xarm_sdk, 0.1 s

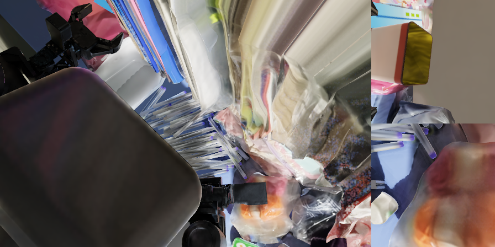R 174 -133 19, 13 -12 -98, -68 -74 0, 0. L 298 372 121, 98 5 -21, 5 -100 -3, 107. Camera 138 -60 929, 12 12 -98, 71 -71 0
right.set_servo_cartesian([173.9, -133.4, 19.2, -180.0, -10.0, -42.7])
right.set_gripper_position(0)
left.set_servo_cartesian([297.8, 372.4, 121.0, -173.0, -78.0, -4.2])
left.set_gripper_position(850)

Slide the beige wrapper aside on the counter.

right.set_servo_cartesian([155.8, -146.8, 20.1, -179.9, -10.0, -39.4])
left.set_servo_cartesian([310.9, 384.7, 115.5, -159.3, -80.4, -25.5])
